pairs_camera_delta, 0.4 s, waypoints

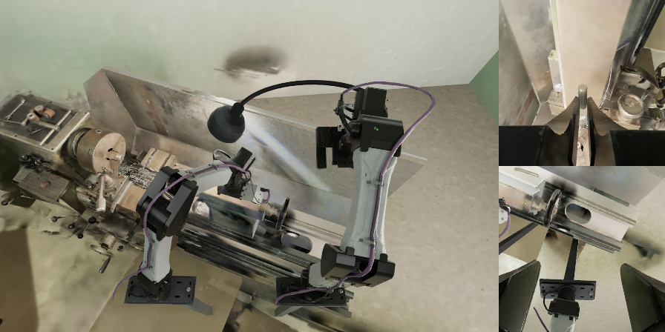R 234 -5 733, 0 7 100, 100 0 0, 87. L -88 88 1036, 2 35 94, -30 90 -33, 8. Camera 925, 0 -51 -86

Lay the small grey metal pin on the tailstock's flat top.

R: position x=+0 y=+0 z=+0 | L: position x=+17 y=+7 z=+14 rotation rx=+0.6 ry=+2.7 rz=+0.9 grip=-8
